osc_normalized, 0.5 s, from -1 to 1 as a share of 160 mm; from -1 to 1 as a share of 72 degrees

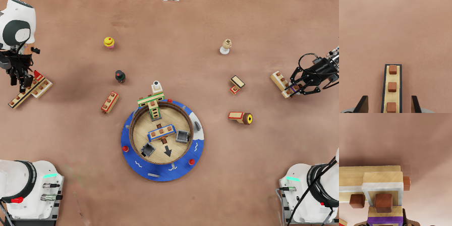R 379 -525 51, -36 62 -70, -86 -51 0, 31. L 376 665 77, -57 42 -71, 59 81 0, 55. Camera 0 1 849, 32 1 -95, 1 -100 0

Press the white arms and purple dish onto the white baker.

[0.007, -0.008, 0.050, 0.000, 0.002, 0.008, -0.25, -0.161, 0.118, -0.210, 0.000, 0.000, 0.000, -0.24]
